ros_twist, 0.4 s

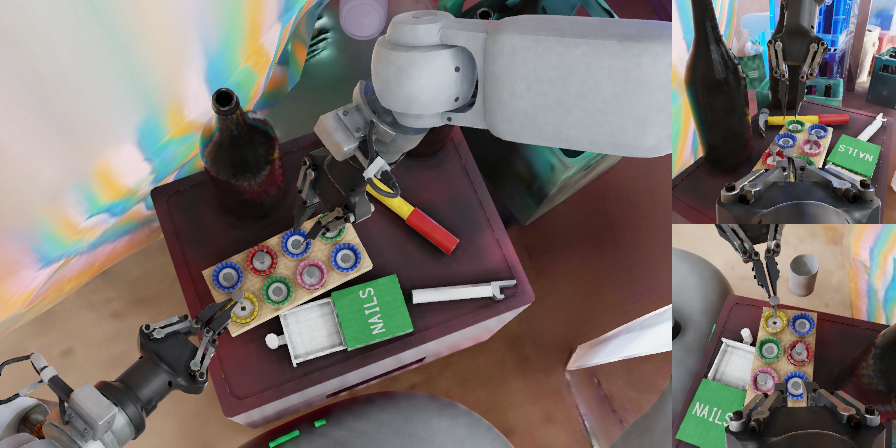R 389 -79 443, -13 48 -87, 97 26 0, 16. L 341 20 446, 44 -79 -44, -87 -49 0, 4. Camera 136 -25 1389, 25 -10 -96, -36 -93 0

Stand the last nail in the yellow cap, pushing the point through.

right_twist: {linear: {x: 0.000, y: 0.000, z: 0.000}, angular: {x: 0.00, y: 0.00, z: 0.00}}
right_gripper: {position: 0.016}
left_twist: {linear: {x: -0.009, y: 0.000, z: -0.014}, angular: {x: 0.00, y: 0.00, z: 0.00}}
left_gripper: {position: 0.000}
